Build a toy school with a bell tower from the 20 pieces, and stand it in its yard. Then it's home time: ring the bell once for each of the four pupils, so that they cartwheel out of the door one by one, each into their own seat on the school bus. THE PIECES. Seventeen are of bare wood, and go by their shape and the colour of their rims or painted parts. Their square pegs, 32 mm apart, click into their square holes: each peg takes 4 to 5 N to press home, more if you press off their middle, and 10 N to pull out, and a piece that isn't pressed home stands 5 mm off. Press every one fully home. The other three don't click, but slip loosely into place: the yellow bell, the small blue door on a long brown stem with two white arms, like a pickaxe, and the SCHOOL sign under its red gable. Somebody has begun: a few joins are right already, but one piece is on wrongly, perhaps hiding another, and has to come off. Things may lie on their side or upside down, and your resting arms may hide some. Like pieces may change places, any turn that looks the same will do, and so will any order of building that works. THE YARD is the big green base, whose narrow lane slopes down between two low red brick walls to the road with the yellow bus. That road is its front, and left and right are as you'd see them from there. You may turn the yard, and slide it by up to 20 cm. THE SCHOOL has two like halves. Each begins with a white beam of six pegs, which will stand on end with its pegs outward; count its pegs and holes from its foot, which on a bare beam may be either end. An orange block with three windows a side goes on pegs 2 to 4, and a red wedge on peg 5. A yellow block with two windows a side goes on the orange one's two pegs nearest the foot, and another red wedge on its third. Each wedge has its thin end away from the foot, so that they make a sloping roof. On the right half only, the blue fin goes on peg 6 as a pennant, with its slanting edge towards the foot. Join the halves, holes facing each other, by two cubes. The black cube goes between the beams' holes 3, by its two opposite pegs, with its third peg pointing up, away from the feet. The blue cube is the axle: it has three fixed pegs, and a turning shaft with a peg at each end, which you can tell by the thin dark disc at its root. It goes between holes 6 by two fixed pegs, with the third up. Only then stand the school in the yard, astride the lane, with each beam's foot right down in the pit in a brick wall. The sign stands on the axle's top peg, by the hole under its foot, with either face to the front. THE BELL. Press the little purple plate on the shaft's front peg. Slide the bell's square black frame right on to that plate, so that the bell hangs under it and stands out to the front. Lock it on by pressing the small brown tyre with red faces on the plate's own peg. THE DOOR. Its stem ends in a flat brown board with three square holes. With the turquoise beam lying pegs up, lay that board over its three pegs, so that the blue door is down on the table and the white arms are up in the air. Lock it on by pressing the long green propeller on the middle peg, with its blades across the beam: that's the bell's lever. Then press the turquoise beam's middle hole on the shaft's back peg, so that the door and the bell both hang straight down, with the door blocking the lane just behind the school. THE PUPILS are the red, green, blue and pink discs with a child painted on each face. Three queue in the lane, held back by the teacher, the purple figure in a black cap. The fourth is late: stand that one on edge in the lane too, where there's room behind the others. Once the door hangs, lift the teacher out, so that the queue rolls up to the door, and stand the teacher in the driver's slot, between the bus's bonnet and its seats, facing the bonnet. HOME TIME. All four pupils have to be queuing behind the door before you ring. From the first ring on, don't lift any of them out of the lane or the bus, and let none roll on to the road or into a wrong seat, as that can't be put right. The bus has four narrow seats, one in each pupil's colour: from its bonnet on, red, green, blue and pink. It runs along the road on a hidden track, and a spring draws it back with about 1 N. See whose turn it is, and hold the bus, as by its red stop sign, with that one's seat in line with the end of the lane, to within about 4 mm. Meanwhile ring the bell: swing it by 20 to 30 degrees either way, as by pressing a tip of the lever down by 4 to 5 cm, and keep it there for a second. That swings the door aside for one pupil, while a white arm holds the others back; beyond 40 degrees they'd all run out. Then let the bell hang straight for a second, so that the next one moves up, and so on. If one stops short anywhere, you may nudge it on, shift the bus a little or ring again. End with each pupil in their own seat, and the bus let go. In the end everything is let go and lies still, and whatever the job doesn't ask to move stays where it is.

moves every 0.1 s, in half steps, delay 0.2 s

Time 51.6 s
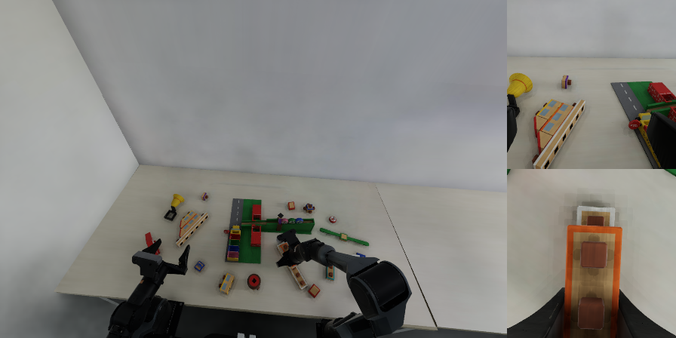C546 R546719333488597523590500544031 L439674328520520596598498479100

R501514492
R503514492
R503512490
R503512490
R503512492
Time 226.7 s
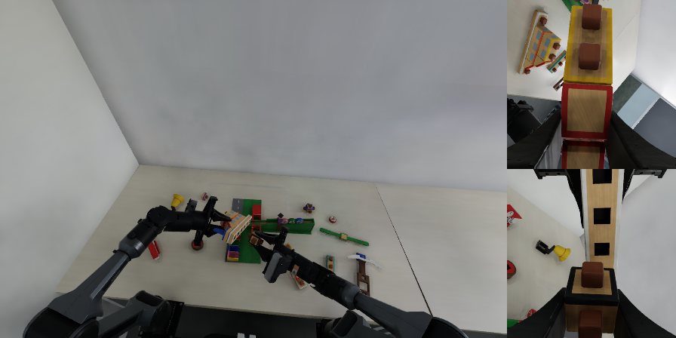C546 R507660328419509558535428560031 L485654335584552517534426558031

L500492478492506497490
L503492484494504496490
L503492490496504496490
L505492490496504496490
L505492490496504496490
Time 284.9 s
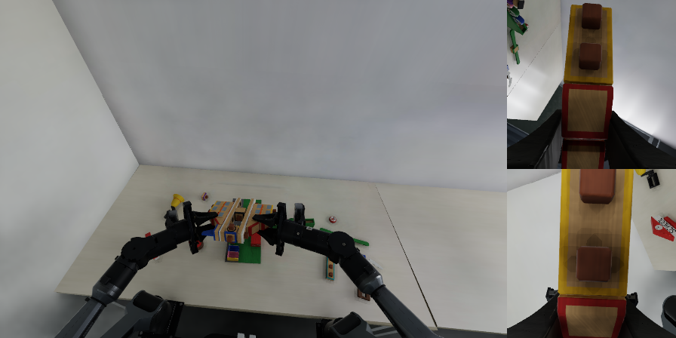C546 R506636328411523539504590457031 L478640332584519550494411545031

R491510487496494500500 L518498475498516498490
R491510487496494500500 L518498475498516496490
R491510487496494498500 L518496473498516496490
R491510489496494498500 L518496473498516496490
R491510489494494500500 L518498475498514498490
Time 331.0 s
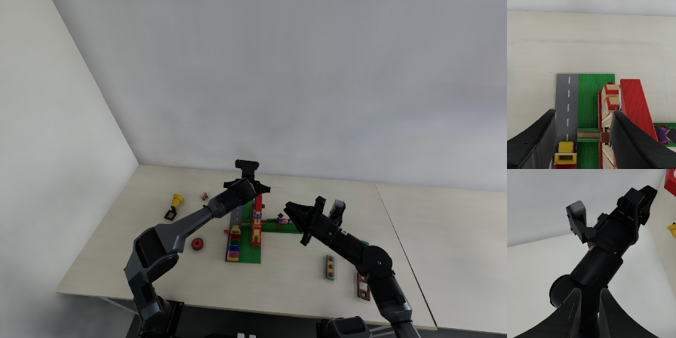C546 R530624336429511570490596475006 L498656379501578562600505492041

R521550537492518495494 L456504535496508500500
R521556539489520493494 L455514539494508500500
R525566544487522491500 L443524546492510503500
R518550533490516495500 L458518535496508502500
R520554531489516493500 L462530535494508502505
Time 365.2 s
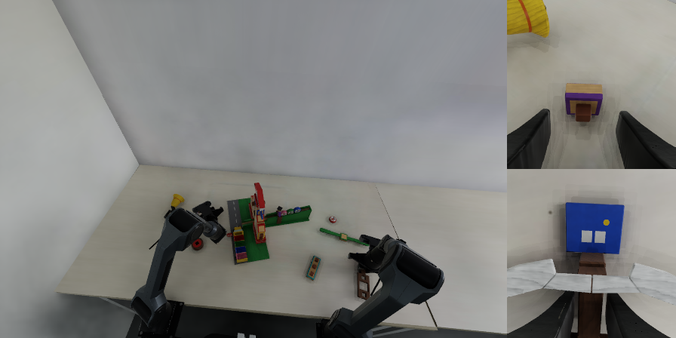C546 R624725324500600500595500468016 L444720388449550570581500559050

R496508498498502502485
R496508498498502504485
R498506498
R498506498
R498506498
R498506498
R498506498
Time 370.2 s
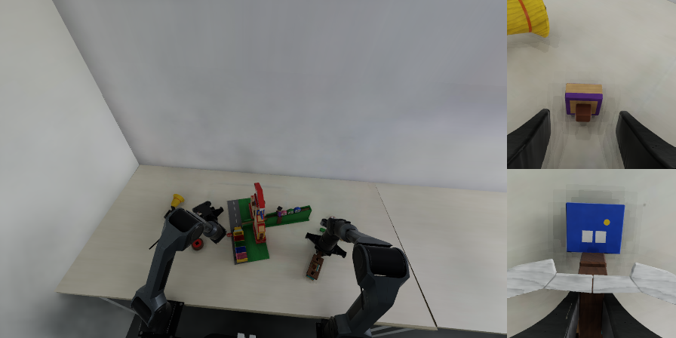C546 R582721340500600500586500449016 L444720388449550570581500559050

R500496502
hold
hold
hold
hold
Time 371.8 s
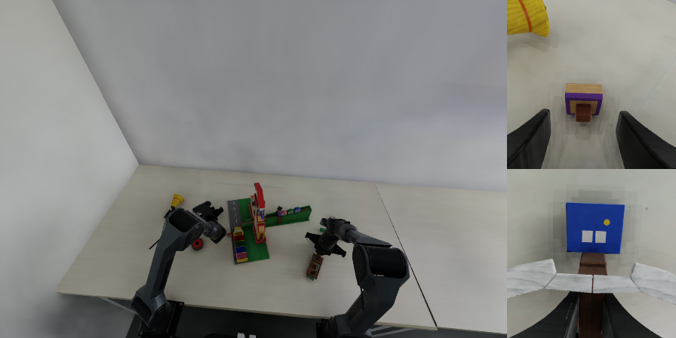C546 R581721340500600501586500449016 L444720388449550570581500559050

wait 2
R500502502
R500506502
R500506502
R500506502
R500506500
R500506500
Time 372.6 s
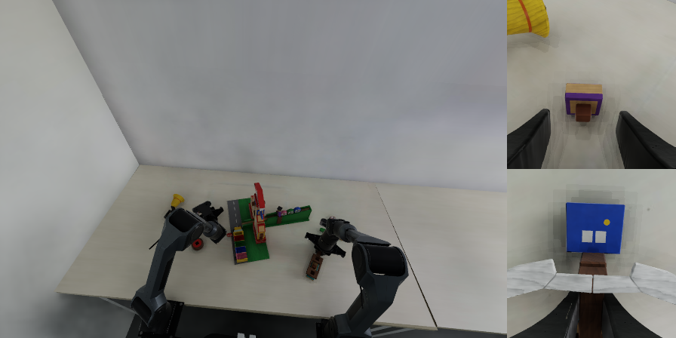C546 R581722341500600501586500449016 L444720388449550570581500559050

R500508500
R500510500
R500512500
R500516500
R500518500
R500518498
R500510496
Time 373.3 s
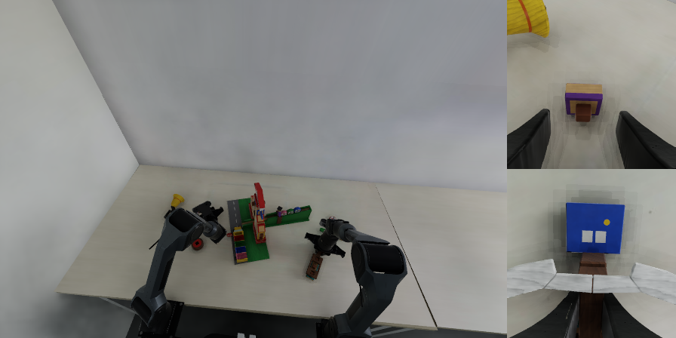C546 R582724341500600501586500449016 L444720388449550570581500559050

R500506494
R500506496
R500506494
R500506494
R500506494
R500504496
R498504496
R498504496
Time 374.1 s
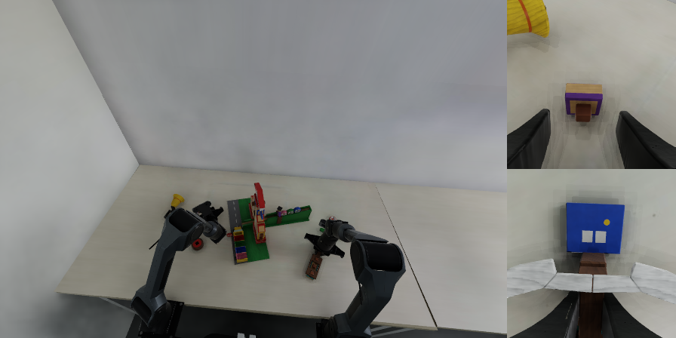C546 R582725341500600501586500449016 L444720388449550570581500559050

R500504496
R500504496
R500504496
R498504496
R498504496498502500522
R500504496498502500522
R500502496498502500516
hold
R500494502
R500494502
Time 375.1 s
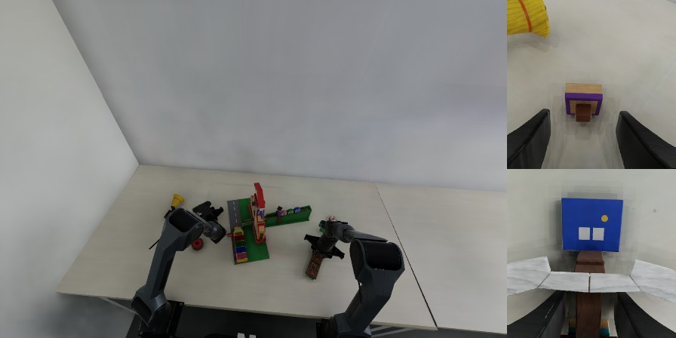C546 R582726340500600500586500449036 L444720388449550570581500559050

R500494502
R500496502
R500496504
R500496504
R500496504
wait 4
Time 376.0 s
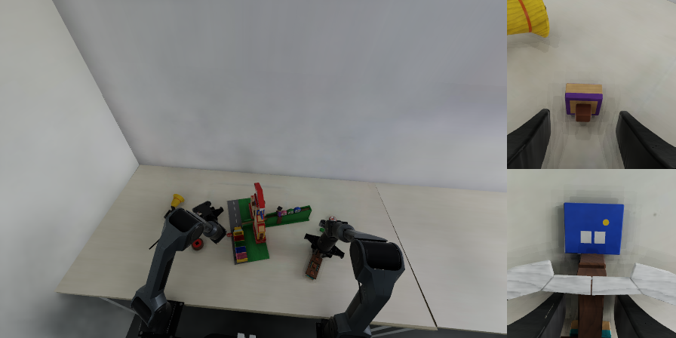C546 R582726341500600501586500448036 L444720388449550570581500559050

hold
R498476498
R498452498
R506438506500510502500
R515438511498522504500
R525456518496536506506
R534476522497546508506
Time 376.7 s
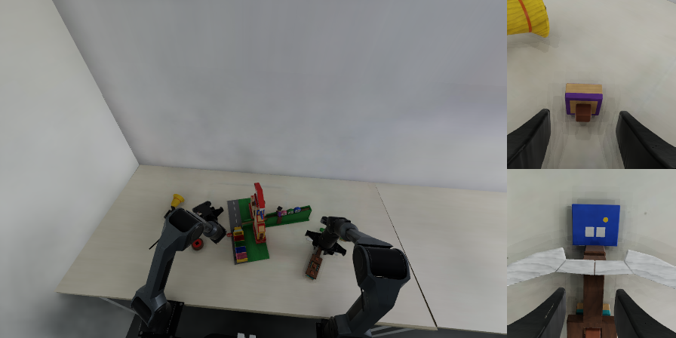C546 R582717342500600502584501446036 L444720388449550570581500559050

R536490524497550510508
R538500523495550512505
R538502521495550512507
R540502521495550512505
R540502521495552512500
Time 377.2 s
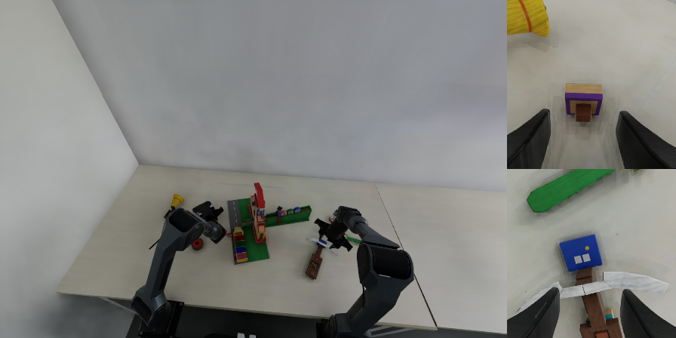C546 R590712348495600502562504422047 L444720388449550570581500559050

R542502521495552512500
R543502519495552512500
R545504517493550513500
R547504517493550515500
R547504515495550514500
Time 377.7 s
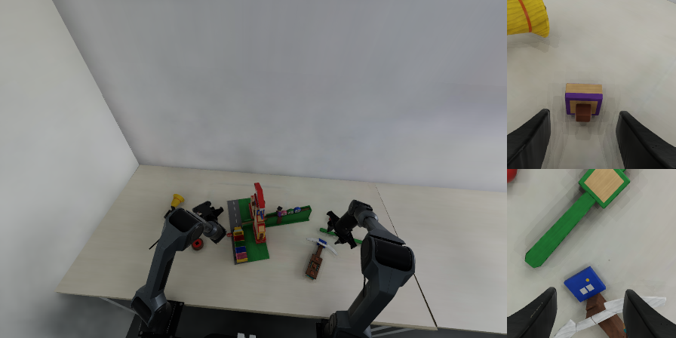C546 R598711354489599503531506405050 L444720388449550570581500559050

R547502515495550514500
R547502513495550514500
R549502513495550516500
R551504510495550516500
R549510509495548516500
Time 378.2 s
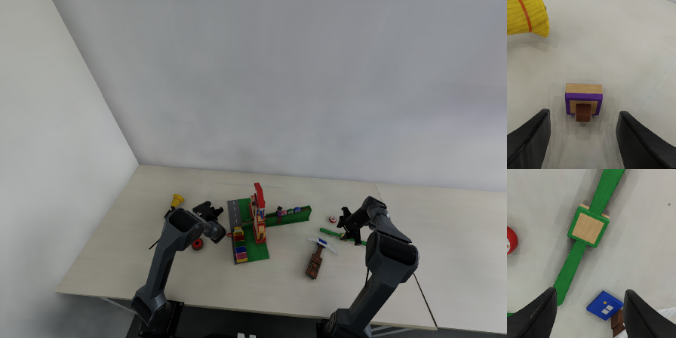C546 R609710358482598506497505400050 L444720388449550570581500559050

R543516507495542514500
R530516504495532512500
R514522501497520508500
R504526500498512506500
R500528500498508504500
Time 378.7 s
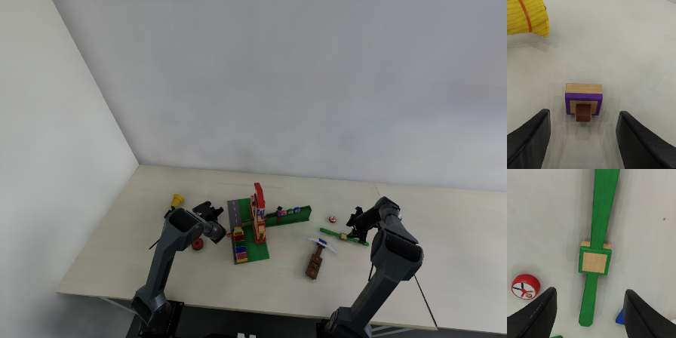C546 R617711360477597509472502404050 L444720388449550570581500559050

R500530500498506504500
R500532498498506502500
R500532500500506502500
R498530500
R498524500
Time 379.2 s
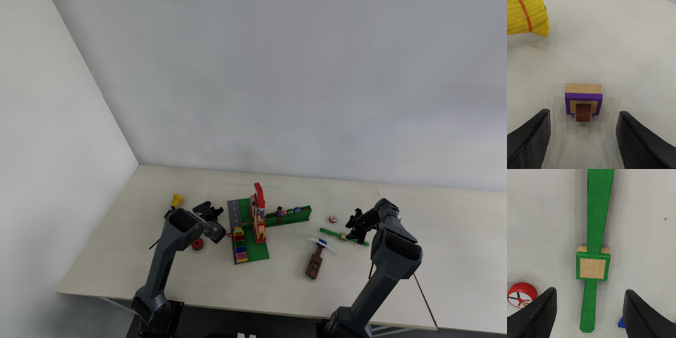C546 R616714359476597508470500405050 L444720388449550570581500559050

R500518500
R500514500
R500514500
R500514500
R500514500
R500512498
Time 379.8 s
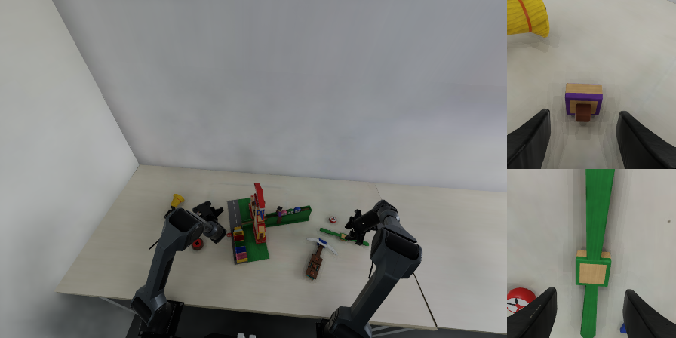C546 R616716360476597509469501405050 L444720388449550570581500559050

R500508498
hold
hold
hold
hold
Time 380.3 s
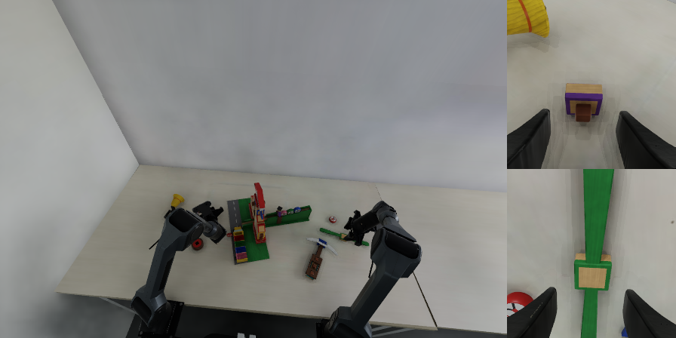C546 R616717360475597509468500405050 L444720388449550570581500559050

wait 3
R496510502
R494520502
R494526502
R492520503
R492514505
R492514505
R492514505
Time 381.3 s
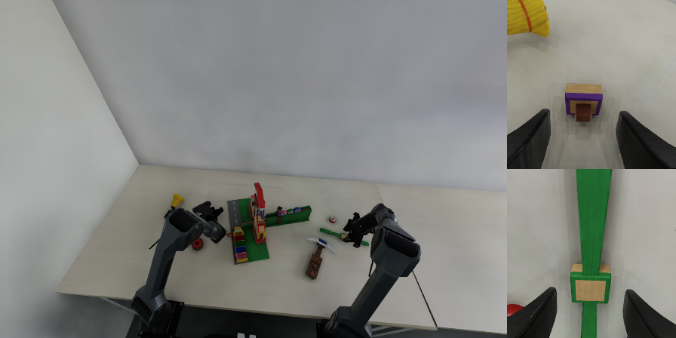C546 R616721359475597509466500406050 L444720388449550570581500559050

R490516505
R490516505
R490512505
R490506505500496500460
R492502503500496500460
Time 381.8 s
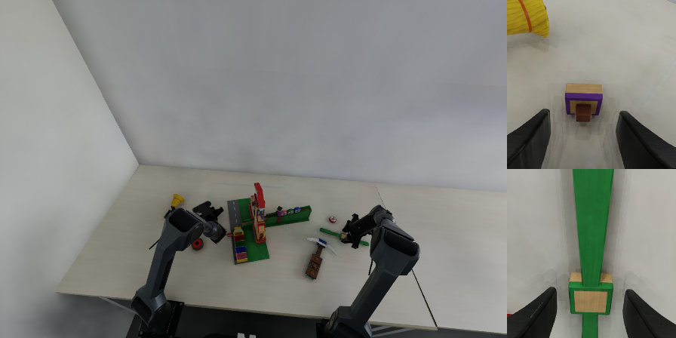C546 R615725360476597509465500406050 L444720388449550570581500559050

R492500503500496500465
R494500502500496500470
R492500503500496500470
R494500502500496500470
R494500502
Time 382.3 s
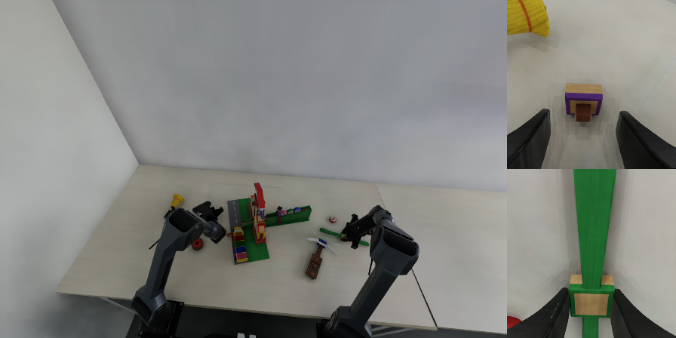C546 R615725360476597509466500406030 L444720388449550570581500559050

R496500502
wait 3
R500478500
R500458500
R483430493500504500490
R467408486
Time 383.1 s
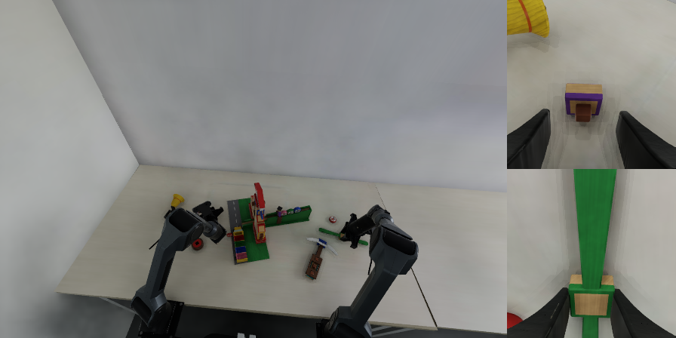C546 R614724360475596509468500405030 L444720388449550570581500559050

R448416474498508500490
R435436461496508500490
R435452457496510500490
R434460453496510500490
R436464450498510500490
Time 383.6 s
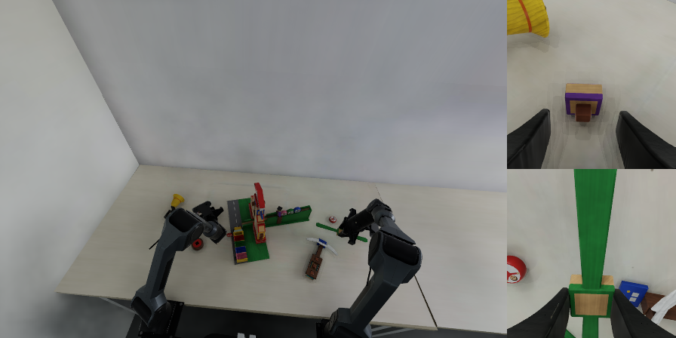C546 R604709357476596510464501407030 L444720388449550570581500559050

R440466452500510498490
R442472450500512498490
R442474448502512498490
R446478450502512498490
R448484446502512500490
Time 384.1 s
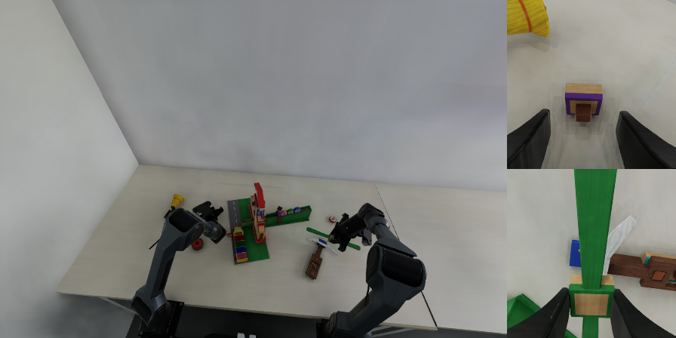C546 R590703346476597509459499409030 L444720388449550570581500559050

R448490442502512500490
R450494441502512500490
R452500445502512500490
R461504453502512500490
R469508460502510502490
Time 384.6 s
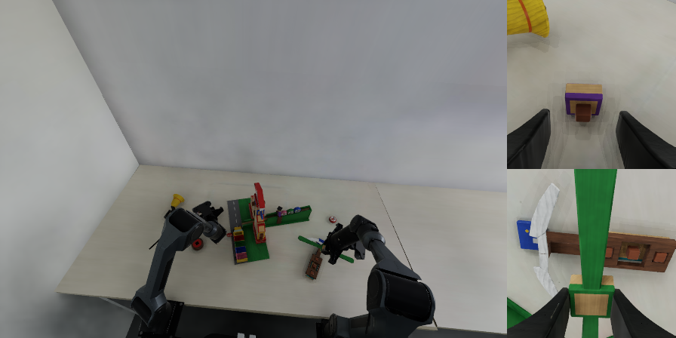C546 R578702333477597510454499411030 L444720388449550570581500559050

R476506470502510502490
R482504477504508500490
R487508487504506500490
R492512495
R494514498
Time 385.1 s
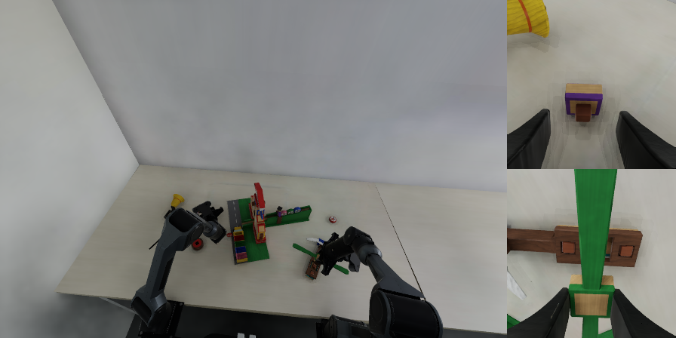C546 R573704327477597512451499413030 L444720388449550570581500559050

R496514498
R496514496
R496516496
R496514496
R498510498
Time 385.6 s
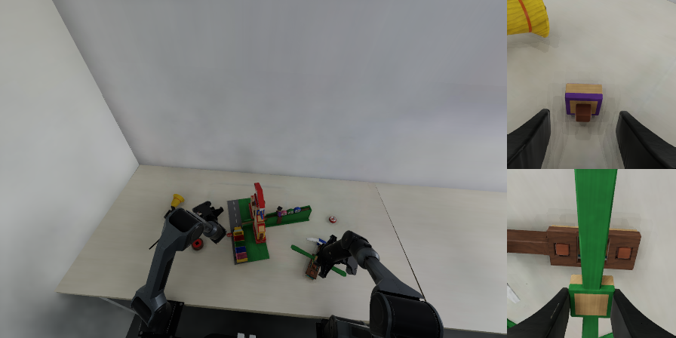C546 R571707326477596513450500413030 L444720388449550570581500559050

R500506498
R500504498
hold
hold
hold
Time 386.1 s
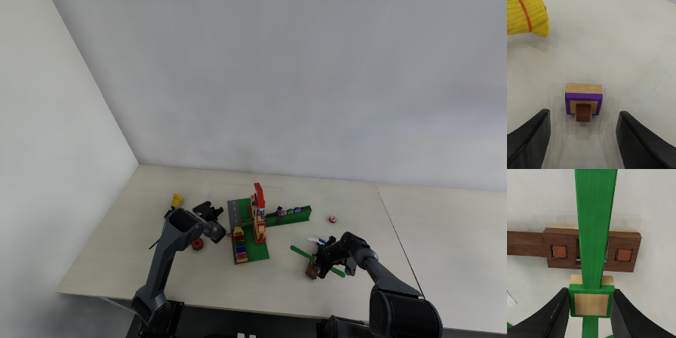C546 R571708326477596514450501413030 L444720388449550570581500559050

hold
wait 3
R502510500
R506518500500502500490
R508524499
R508524501500502498490
